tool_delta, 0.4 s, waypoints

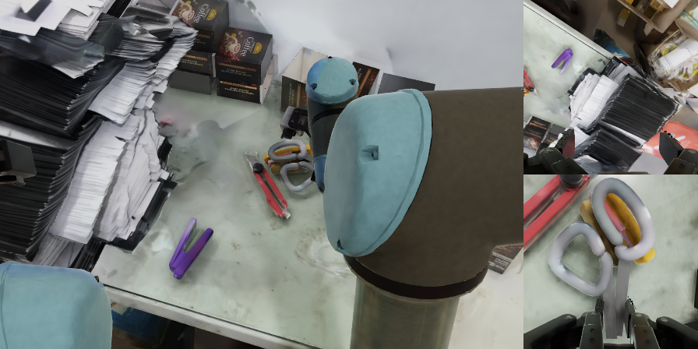R 133 859 660, 10 97 23, 39 -25 89, 23. L -292 453 327, -11 86 50, -96 3 -27, 88. Camera 893, 0 80 60, 100 0 0

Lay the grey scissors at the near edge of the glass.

R499503446500500500477 L500500500500500500501
